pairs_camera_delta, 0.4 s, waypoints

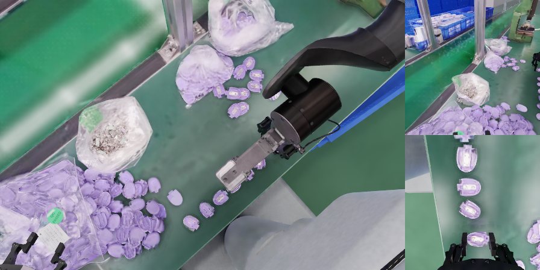R 145 16 737, 0 20 98, -63 -76 15, 33. L -266 189 594, 29 -76 58, 94 33 -5, 44. Camera 760, 1 -19 -98

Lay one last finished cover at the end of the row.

R: position x=+4 y=+14 z=+16 rotation rx=+0.7 ry=-0.4 rz=-1.2 grip=-8 | L: position x=+0 y=+0 z=+0 rotation rx=+0.0 ry=-0.1 rz=+0.0 grip=+1
